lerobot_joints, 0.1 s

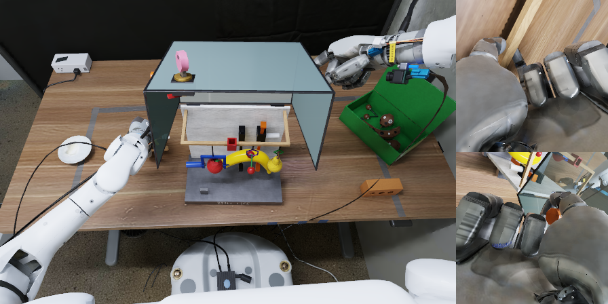R joints -28 -70 2 -129 29 -53 60, 451 -169 407, -34 59 -73, -89 6 46, 0, tips -53 -161 223, -54 -164 223, -28 -145 132, -7 -147 129, 13 -153 122. L joints 38 54 41 -111 68 14 -47, 550 272 37, 2 51 -86, 100 -3 0, 9, tips -63 157 214, -63 176 216, -33 152 123, -12 153 120, 8 160 113. Camera 33 31 868, 51 -3 -86, -7 -100 0
{"right_j1.pos": -27.7, "right_j2.pos": -70.4, "right_j3.pos": 2.0, "right_j4.pos": -129.3, "right_j5.pos": 28.6, "right_j6.pos": -53.0, "right_j7.pos": 59.8, "right_grip.pos": 0, "right_thumb_x.pos": -52.9, "right_thumb_y.pos": -160.6, "right_thumb_z.pos": 223.0, "right_index_x.pos": -53.6, "right_index_y.pos": -164.3, "right_index_z.pos": 222.8, "right_middle_x.pos": -28.2, "right_middle_y.pos": -145.2, "right_middle_z.pos": 131.7, "right_ring_x.pos": -7.3, "right_ring_y.pos": -147.0, "right_ring_z.pos": 129.1, "right_little_x.pos": 12.6, "right_little_y.pos": -153.1, "right_little_z.pos": 122.2, "left_j1.pos": 38.1, "left_j2.pos": 54.1, "left_j3.pos": 41.1, "left_j4.pos": -110.7, "left_j5.pos": 68.2, "left_j6.pos": 14.3, "left_j7.pos": -46.8, "left_grip.pos": 9, "left_thumb_x.pos": -62.7, "left_thumb_y.pos": 157.3, "left_thumb_z.pos": 214.3, "left_index_x.pos": -63.4, "left_index_y.pos": 176.2, "left_index_z.pos": 216.1, "left_middle_x.pos": -32.9, "left_middle_y.pos": 152.4, "left_middle_z.pos": 122.9, "left_ring_x.pos": -11.6, "left_ring_y.pos": 153.3, "left_ring_z.pos": 120.2, "left_little_x.pos": 8.1, "left_little_y.pos": 159.7, "left_little_z.pos": 113.4}

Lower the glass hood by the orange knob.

{"right_j1.pos": -27.6, "right_j2.pos": -70.5, "right_j3.pos": 2.3, "right_j4.pos": -129.2, "right_j5.pos": 28.3, "right_j6.pos": -53.1, "right_j7.pos": 59.4, "right_grip.pos": 0, "right_thumb_x.pos": -52.9, "right_thumb_y.pos": -160.5, "right_thumb_z.pos": 223.0, "right_index_x.pos": -53.6, "right_index_y.pos": -164.2, "right_index_z.pos": 222.7, "right_middle_x.pos": -28.2, "right_middle_y.pos": -145.2, "right_middle_z.pos": 131.7, "right_ring_x.pos": -7.3, "right_ring_y.pos": -147.0, "right_ring_z.pos": 129.2, "right_little_x.pos": 12.6, "right_little_y.pos": -153.1, "right_little_z.pos": 122.2, "left_j1.pos": 38.6, "left_j2.pos": 53.4, "left_j3.pos": 41.7, "left_j4.pos": -109.3, "left_j5.pos": 68.6, "left_j6.pos": 14.5, "left_j7.pos": -45.5, "left_grip.pos": 0, "left_thumb_x.pos": -62.8, "left_thumb_y.pos": 157.2, "left_thumb_z.pos": 214.3, "left_index_x.pos": -63.4, "left_index_y.pos": 176.0, "left_index_z.pos": 216.0, "left_middle_x.pos": -32.9, "left_middle_y.pos": 152.4, "left_middle_z.pos": 122.9, "left_ring_x.pos": -11.6, "left_ring_y.pos": 153.4, "left_ring_z.pos": 120.1, "left_little_x.pos": 8.0, "left_little_y.pos": 159.7, "left_little_z.pos": 113.3}
